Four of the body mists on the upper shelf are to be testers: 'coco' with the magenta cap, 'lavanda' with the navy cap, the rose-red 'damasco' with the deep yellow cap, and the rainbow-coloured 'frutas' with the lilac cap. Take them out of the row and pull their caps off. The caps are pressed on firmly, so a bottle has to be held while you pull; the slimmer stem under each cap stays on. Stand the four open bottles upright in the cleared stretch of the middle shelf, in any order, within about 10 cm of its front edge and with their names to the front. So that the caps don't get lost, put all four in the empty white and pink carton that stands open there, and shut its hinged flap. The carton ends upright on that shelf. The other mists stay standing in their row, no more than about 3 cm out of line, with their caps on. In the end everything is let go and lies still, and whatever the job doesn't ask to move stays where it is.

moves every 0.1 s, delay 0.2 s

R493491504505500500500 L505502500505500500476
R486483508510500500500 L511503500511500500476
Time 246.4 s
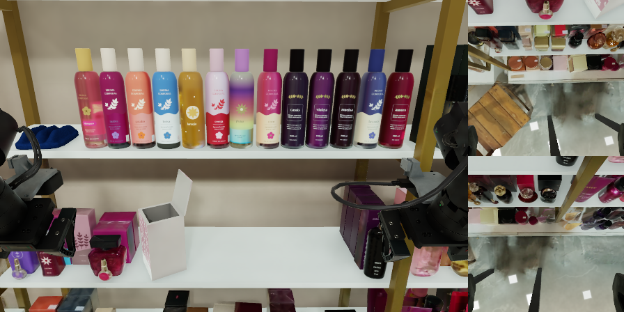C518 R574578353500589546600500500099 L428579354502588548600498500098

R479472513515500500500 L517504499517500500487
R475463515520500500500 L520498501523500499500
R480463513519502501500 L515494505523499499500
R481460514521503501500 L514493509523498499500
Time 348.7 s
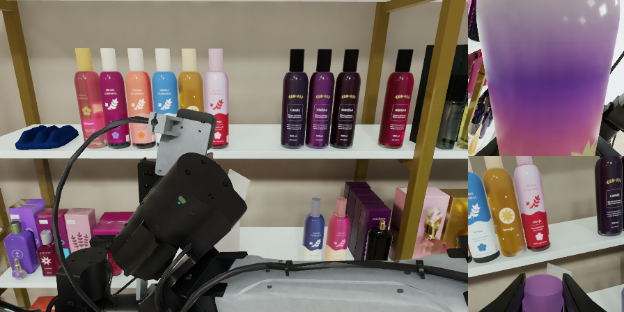C518 R492538360518482597598516485026 L494602349600503506507453412046

R503487497502498503490 L498507488494505500490
R504486497502499503490 L498508488495505500490
R505486497 L499509488495505500490
R506486497501499502490 L499509488495505500490
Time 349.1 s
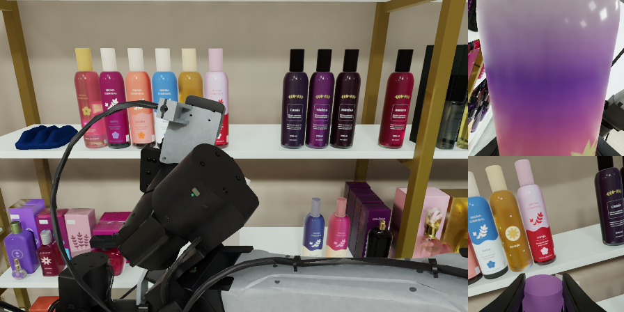C518 R493534359516478596597522489026 L494604348600503505506448415046

R506487497501499502490 L498509488495505500490
R506489498 L498506488496504499490
R506490498 L498504489498504499490
R506492498 L499501490499504499490
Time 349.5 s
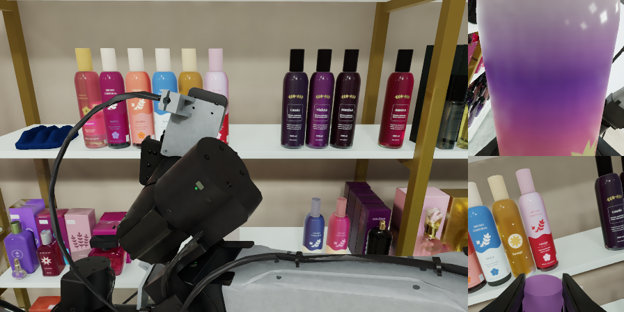C518 R493531359515477596597524490026 L494607347600504504506445417046

R505493498 L499498492501504499490
R505493498 L499497492501504499490
R506493498 L499497492501504499490
R505494498 L499497492501504499490
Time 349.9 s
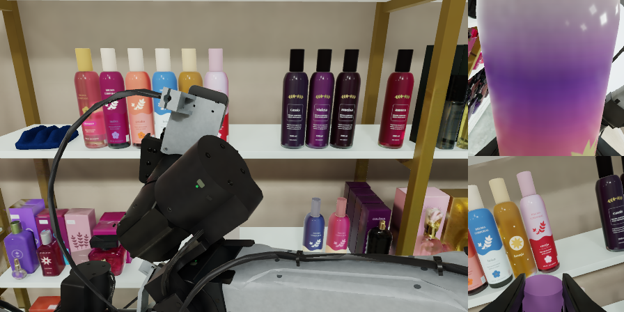C518 R493531358515477596596525491026 L494608346600504504505443418046

R504496498 L499497494
L499498496
R499502501 L499498498
R499503501 L499498499
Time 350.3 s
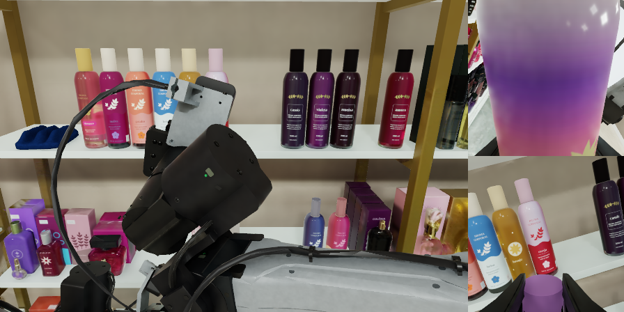C518 R495528358515476596596526491026 L494608345600504500502443418046

R499502501
R499502500
R499502500
R499502500
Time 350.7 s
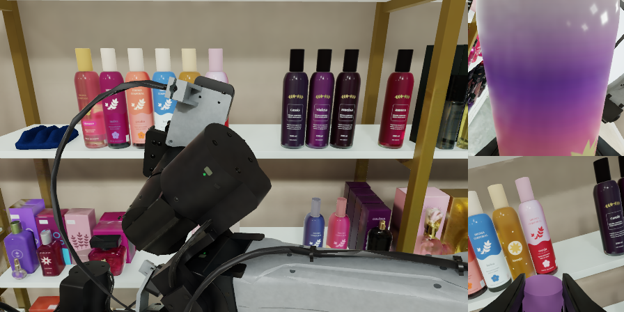C518 R494529358515477596596525491026 L494607344600503499501443418046

R500502501
R500502501
hold
R505506498498497498490 L506500509502495501490
R510510497496493496490 L512500517505491502490
R518516494493488494490 L519499530509485503490
R523518492491484493490 L524497541513480504490
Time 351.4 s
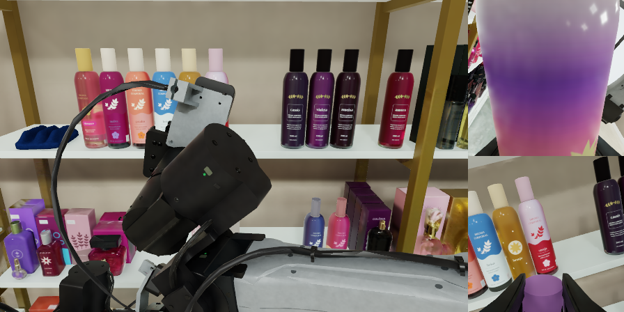C518 R495530358514478597597524492026 L494607344600504500502444417046

R515517495492487494490 L518496539512482503490
R510525497490485491490 L518495545513480503490
R505534498489483488490 L520494548514478503490
R501535500490486487490 L517494542513481503490
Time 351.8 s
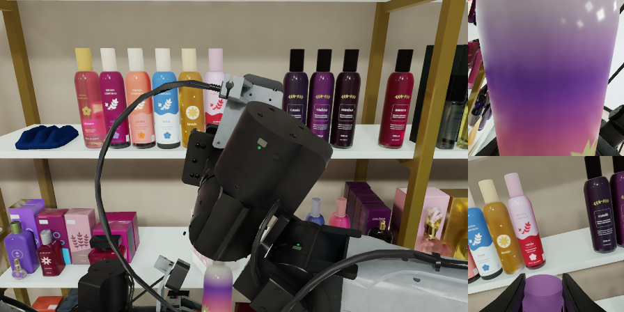C518 R505529354503483598597523501026 L501608350599507512514450414046

R508532496489485489490 L519491544515480503490
R511530494488483490490 L519490548516478503490
R509529495490486491490 L515490543514481502490
R512529493489485491490 L517489544515480502490
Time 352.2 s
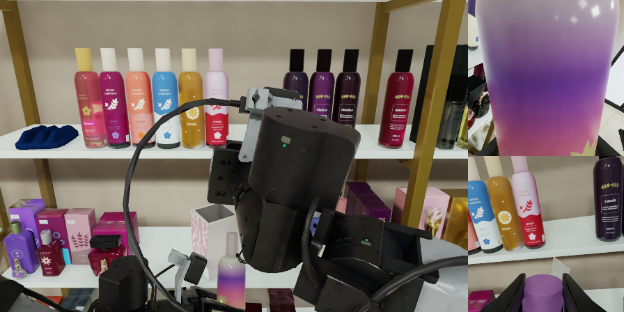C518 R508536354488491599598514513026 L507609359596510527529458414046

R511532492488483490490 L518487547517478502490
R507530495490486491490 L515485543516480501490
R510530492489485491490 L517483544517479501490
R511531491488482491490 L517482547519477501490
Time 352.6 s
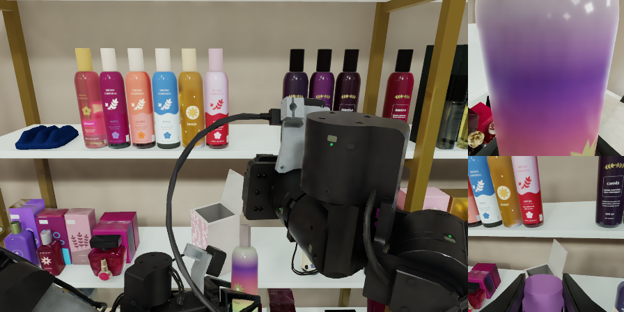C518 R515540352476501597597508524026 L513610368590512542544468416046

R508529493490485492490 L514481542517481500490
R510529490489484492490 L516480543518480500490
R507530488488480491490 L516479545519478500490
R506527492490484492490 L513478541517480499490
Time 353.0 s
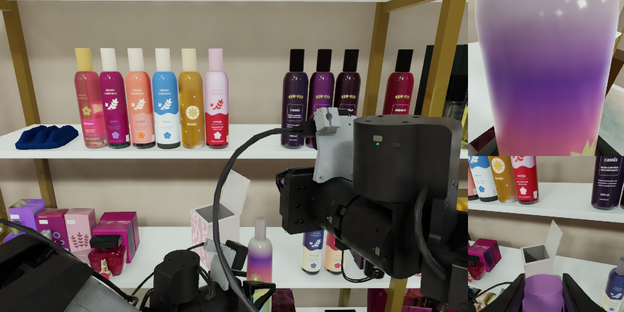C518 R522546351465511593594504534026 L520611377582512555557479420046

R506524489491483492490 L513479542516481499490
R503521486492480493490 L512480545516481498490
R507518488492482493490 L513480547516482498490
R506515486493482493490 L512485548514485497490
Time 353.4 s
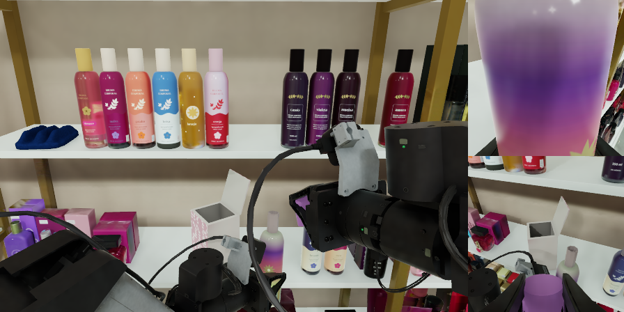C518 R527553350456524587589503545026 L525611386574509567568490427046

R502512484494480494490 L511488547512487497490
R500509486496482495490 L508487542510490497490
R500509487496484496490 L508489542509492496490
R499508488497484496490 L507492542507494497490
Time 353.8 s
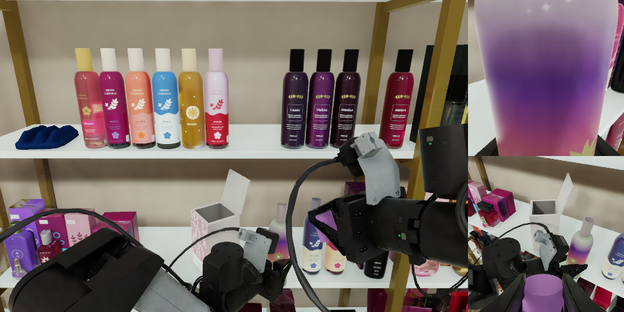C518 R534557348449533579585502553026 L531612399566504575575497434046

R497506491498488497490 L504500538506494497490
R496504494499491498490 L499509530504495498490
R493501495500493498490 L497513518503496498490
R495499497501495499490 L497510512503496497490
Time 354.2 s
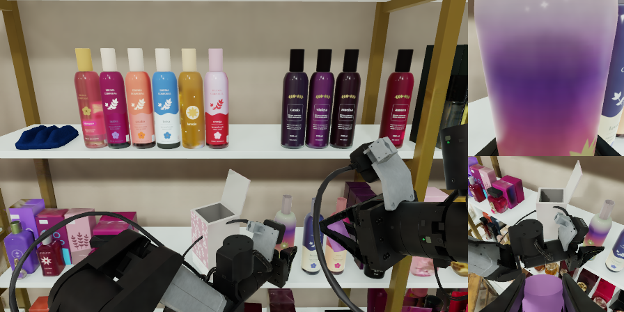C518 R536560345443538573579502561026 L534612409564500577577499436046

R497498500502497499490 L497510509503496498490
R498498500 L497514508502497498490
R499499501 L497511508501497499490
L497509508500497500490
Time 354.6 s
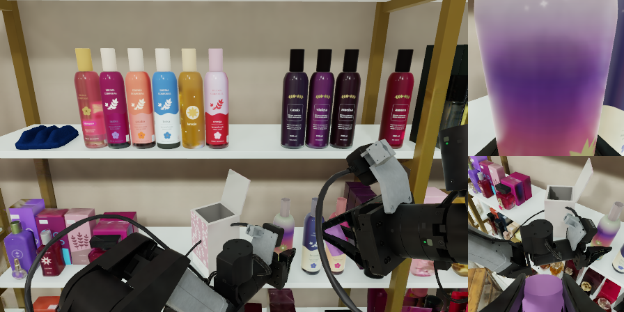C518 R535560344440539570577502564026 L534614411563498577577499437046

L497509508499496500519
L497509508499496500519
L497509508499496500518
L497510508499497500500
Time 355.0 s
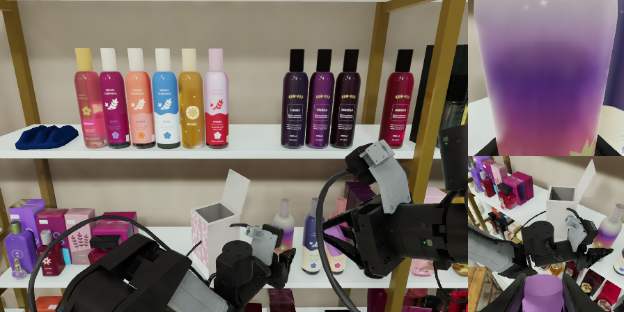C518 R534560344439539570576501565026 L534614411563496577577500437054

L497510508499497500500
L497511507499497501500
L496513505498497501500
L488506493
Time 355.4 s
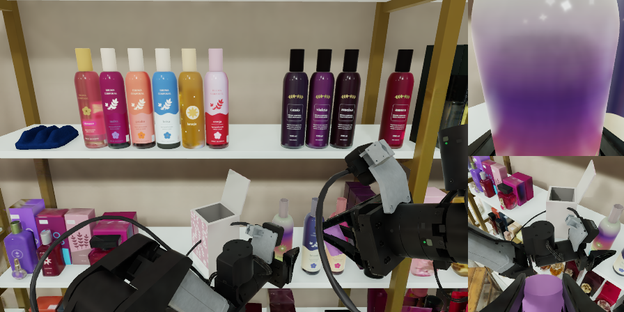C518 R534560344439538570576501565026 L534613412563495578578500437064

L481496481
L474490469
L472473464
L473463464503501497500
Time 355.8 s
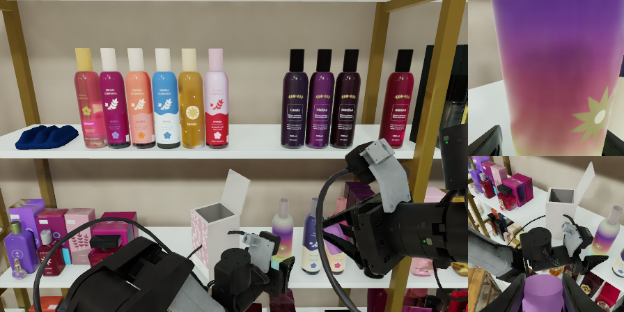C518 R534560344439538570576501565026 L531620409561500579579500439064

L473465463504503496500
L473471462504505497500
L473478460503506497500
L471480463502509498500
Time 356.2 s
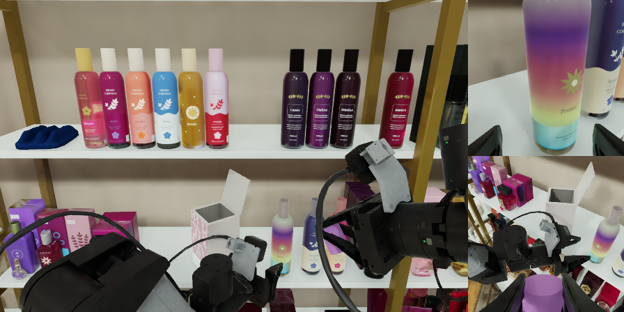C518 R534560344439538570576501565026 L522615399560501580580500440064

L468478466502511498500
L466477469502512498500
L464478475502513498500
L466481479501515498500
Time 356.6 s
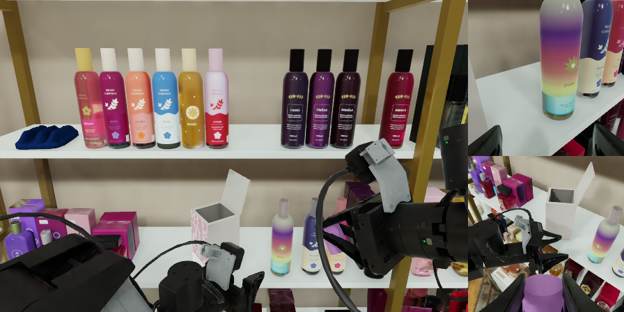C518 R534560344439538570576501565026 L510613390563501578578500437064

L465485482501516499500
L466488486499517499534
L468490488498518500534
L470492489497519500519
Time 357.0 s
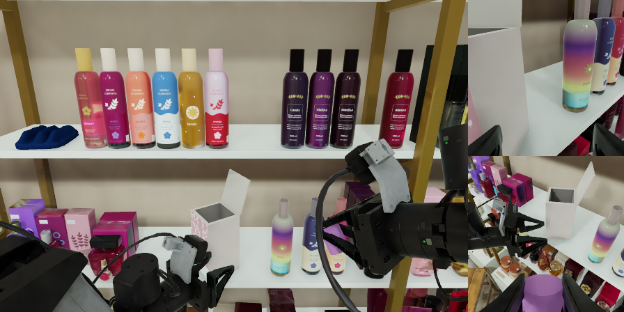C518 R534560344439538570576501565026 L495607389568499573573500432071

L473492497497519500500
L477489505498518500500
L479490511497518500500
L485501515494517501500
